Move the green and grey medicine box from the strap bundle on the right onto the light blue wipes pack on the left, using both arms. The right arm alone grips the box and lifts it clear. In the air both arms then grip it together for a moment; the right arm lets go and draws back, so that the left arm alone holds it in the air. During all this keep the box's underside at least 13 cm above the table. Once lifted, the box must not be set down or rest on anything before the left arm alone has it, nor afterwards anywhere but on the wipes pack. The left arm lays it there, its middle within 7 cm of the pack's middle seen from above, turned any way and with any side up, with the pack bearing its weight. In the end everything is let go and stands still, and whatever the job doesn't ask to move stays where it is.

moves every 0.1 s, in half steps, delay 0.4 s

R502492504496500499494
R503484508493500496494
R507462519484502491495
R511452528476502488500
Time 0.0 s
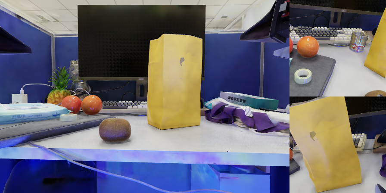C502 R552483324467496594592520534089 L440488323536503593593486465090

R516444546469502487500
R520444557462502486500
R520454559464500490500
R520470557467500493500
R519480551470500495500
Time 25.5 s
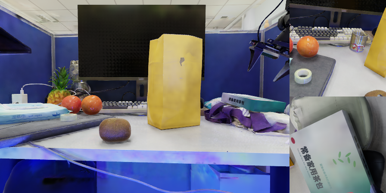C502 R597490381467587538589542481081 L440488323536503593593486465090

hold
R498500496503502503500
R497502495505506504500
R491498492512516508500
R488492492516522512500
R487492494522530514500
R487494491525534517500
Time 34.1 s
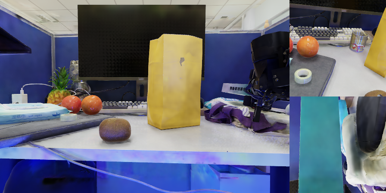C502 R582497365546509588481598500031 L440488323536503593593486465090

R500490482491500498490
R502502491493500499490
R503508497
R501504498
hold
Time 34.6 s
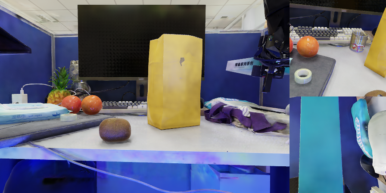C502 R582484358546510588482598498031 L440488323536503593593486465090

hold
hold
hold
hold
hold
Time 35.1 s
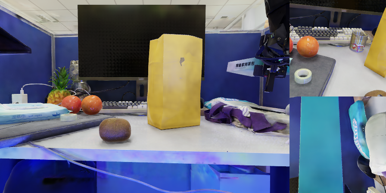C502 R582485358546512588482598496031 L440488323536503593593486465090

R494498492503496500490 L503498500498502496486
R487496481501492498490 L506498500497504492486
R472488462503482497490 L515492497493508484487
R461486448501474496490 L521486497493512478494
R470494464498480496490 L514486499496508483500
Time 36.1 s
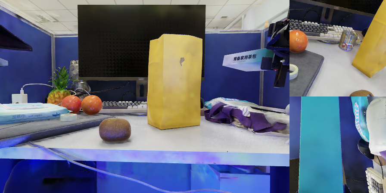C502 R576482347532509594484599496031 L443488322542505590587471461072

R456500444497472492490 L520482496490512475500
R458502445495472490490 L522482495490514475500
R457502442495470490490 L522484495488514474500
R459500444495472490490 L521482494488514477500
R449496449497470492490 L521482494487514475500
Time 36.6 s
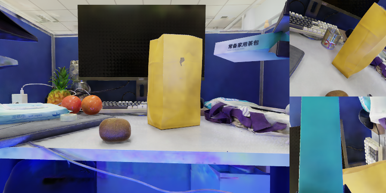C502 R565477331507504600487599497031 L448485322552504585575449457072

R445494453499470492490 L524482494485516474500
R456496465499476492490 L518484494487512478500
R453498481501478493490 L518482494487512478500
R440498490501476493490 L520484496484514476500
R439496495502476494490 L518486494487514478500
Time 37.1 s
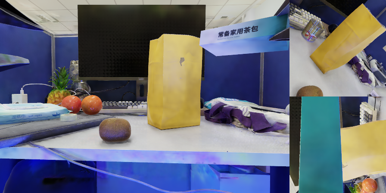C502 R552476319480505598493599493031 L452483321562504579559431458072

R435498502503474497490 L516484493487514481500
R428498510504472498490 L516484493486512480500
R424498509504470498490 L518486494486512480500
R423492507506470500490 L518486494483512480500
R423490510507470501490 L518484494483514480500
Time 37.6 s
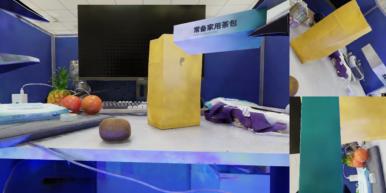C502 R540477317465507593498600492031 L456482320569504573544419462072

R424490509507470501490 L516484493483514480500
R454484505509482502490 L511488493492510488500
R462480504507484504490 L511488493491510489500
R459482507506484502490 L512488495488510487500
R456486505506482502490 L512490495486510485500
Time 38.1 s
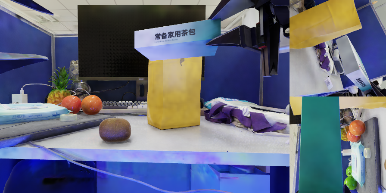C502 R522480320444510582504599491031 L459480319575503566528408472072

R463486503506486502490 L510490495489508488500
R476482503507492504490 L505490497495506493500
R479482503506492502490 L508488497492508491500
R480484502506492502490 L512488495486512488500
R480486502506492502490 L512488495485512487500
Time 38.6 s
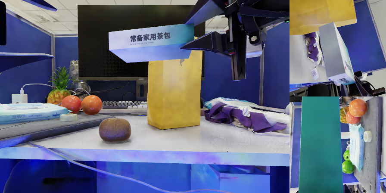C502 R514481321435510575506599492031 L462479318579503561518403481072

R485486503506494502490 L510490495488510490500
R489486501504496501490 L511490493485510487500
R494486500 L514488493482512484500
R496488502 L511488493485510487500
R496492499 L508490494489508491500
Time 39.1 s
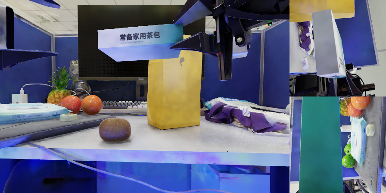C502 R510480321431509572506600493031 L464478317584503554508401492072

R497492500 L505492497497506495500
R497492500 L503494500
R497494500 L501494498
R497496500 L501494498
R498496499 L501496498
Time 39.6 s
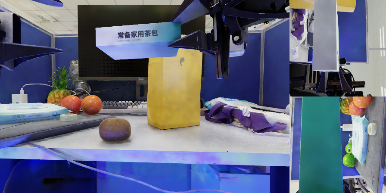C502 R510479321431509571506600494031 L466478316587502550501400502072

R498494499
R500496500
hold
hold
hold
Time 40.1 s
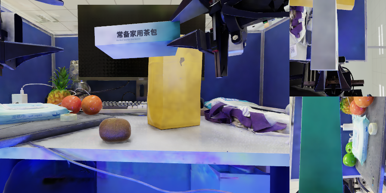C502 R509479321430508571506600495031 L466477316587501549500400501072

hold
L509502502
L516502506498498499500
L531506516498494499500
L543508524500490497500
L527504521500492497500
L520498520503492497500
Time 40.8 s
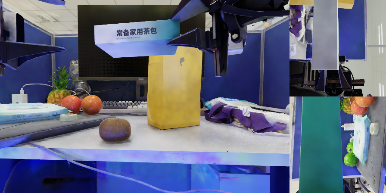C502 R509478321430508571506600495031 L469477316588501548500400502072

L526498519501494498500
L527498518501494498500
L512498513501494498500
L510496513
L512498513
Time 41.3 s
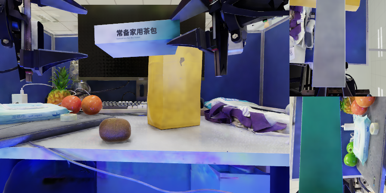C502 R509478321430508571506600495031 L477480320586501550499400503072

L512498510
L511498509
L509498511
L509498511
L509498511
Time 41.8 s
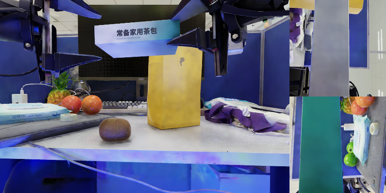C502 R509478321430508571506600495031 L481480323586501551499400503072

L505498507
L500498506501498498460
L497498503500498500460
L499500502500498500460
L499502502500498500463
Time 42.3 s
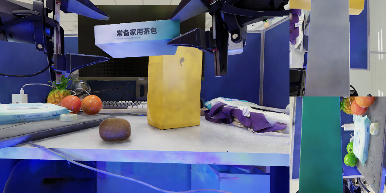C502 R509478321430508571506600495031 L483479324586501552499400503064

L499504502500498500470
L499502502500498500472
L499502502500498500472
L499502502500498500472
hold
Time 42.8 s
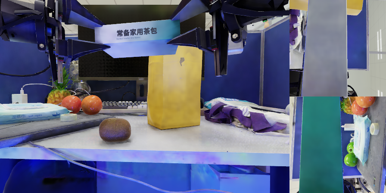C502 R509478321430508571506600495030 L483479324586500552498400503030

hold
hold
hold
R500500500500500500529
R500500500500500500529
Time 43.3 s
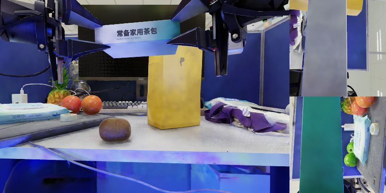C502 R509478321430507571506600495032 L483479324585500552498400503029

R500502500500500500523
R500510500498500499505 L501490498
R500510500 L503490497
R501510498 L503490497
R501510498 L503490497
R500508500497500497523 L503490497
R500506500498500499523 L501492498
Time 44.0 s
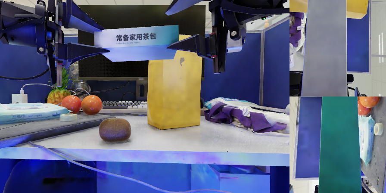C502 R509477322430505571504600496057 L482481325585502553499400504029

R500502500498500499511 L500494500
hold
hold
hold
R508498491500500500508
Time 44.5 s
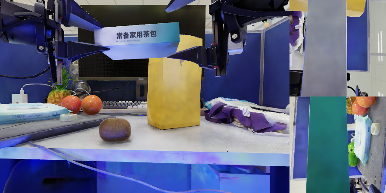C502 R509478321430507571505600495079 L483480324585501553499400503029

R518498482500500500508
R536492470500504500506
R547488464498506499500
R550474472498512496500 L497502500499498502490
R547464482495516493500 L492502501499494502490
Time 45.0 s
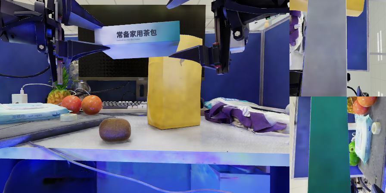C502 R511477320430506571504600496086 L483479324585500552499400503029

R542460488495518493500 L489504504499492502490
R539464491497516495500 L477506509497480503490
R536468494497516495500 L467510508495472503490
R523484498497510497500 L453512512493462502490
R510500501497506497500 L446516514492458503490
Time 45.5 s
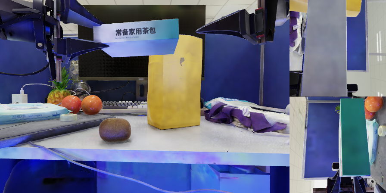C502 R521466313435504576503600497088 L482478325584499554498400502029

R503508503 L442516516492454503490
R503504503 L439516516492454503490
L439516516490454505490
L440516514489454504490
L439516513490454502490
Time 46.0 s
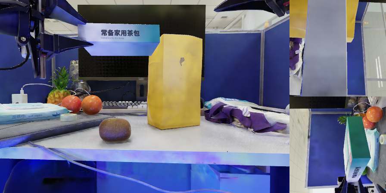C502 R525462312440506580504600495088 L470477327563501577498400502029

L437512515493452502490
L439508513493452502490
L437508512493452502490
L436508516495454503490
L436512522495454503490
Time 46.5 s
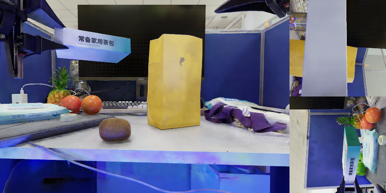C502 R525462312441506580504600495088 L459478329536505593499400506029

L437516533494454500490
L434516543496454499490
L436518550497456500490
L440518551498458499490
L459512536501470498490
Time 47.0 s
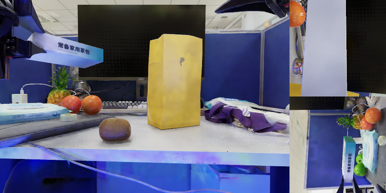C502 R526462312441506580504600495088 L445480334501509600499400509030

L457512534501470498490
L449518544497466500490
L456516533497470500490
L456518533497470500490
L449524541497464500490
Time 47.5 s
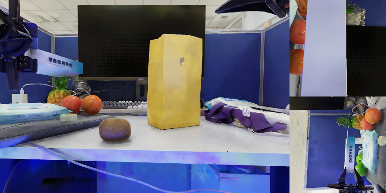C502 R526462312441507580504600495088 L433485347470511595497401510030

L458522530497472500490
L463526521499476502490
L468528522499480502490
L467530520497482500490
L478518507498486499490
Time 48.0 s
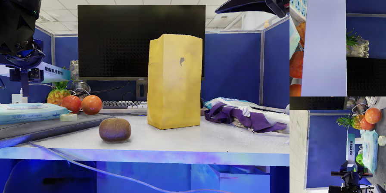C502 R526462312441507580504600495088 L424489357450512586495401511030

L485520503500490500490
L485524503499492502490
L486526501496494502490
L487520500496494502490
L490518502
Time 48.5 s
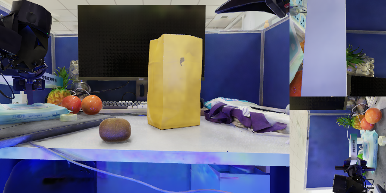C502 R526462312441507580504600495088 L420494361443512581493401510030

L492514501
L491516498
L493520496
L493520496
L494516495
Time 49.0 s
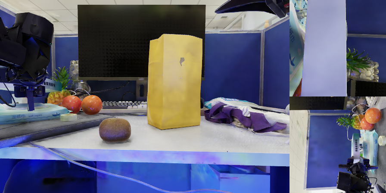C502 R526462312441507580504600495088 L418498363441513580493401511030

L494512495
L494510492
L494510492
L494508492
L495508493
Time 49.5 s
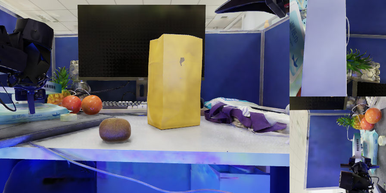C502 R526462312441507580504600495088 L418499363441512580493401510030

L494508495
L495506496
L497504497
hold
hold
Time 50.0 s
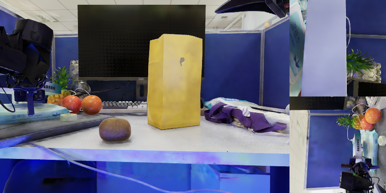C502 R526462312441507580504600495088 L418500363441513580493401511030

hold
hold
L497506497
L495510496
L495508496
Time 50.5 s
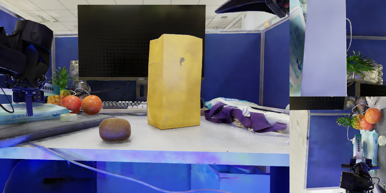C502 R526462312441507580504600495088 L417500362440513579494401512030

L495506496
L495508496
L497508497
L497506497
L497508497
L497506497
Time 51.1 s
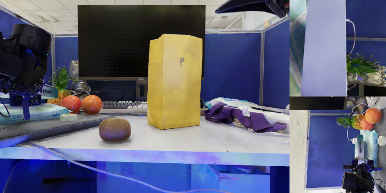C502 R526462312441507580504600495088 L416503361439514578494401513030

L500508500
L503510503
L503506503
L502508501
L502514501
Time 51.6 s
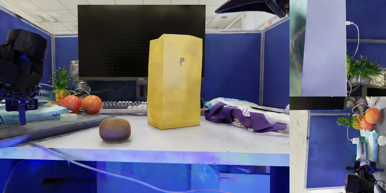C502 R526462312441507580504600495088 L415506360439514578494401513030

L502512501
L502516501
L503520500
L500500500500500500490
L500500500
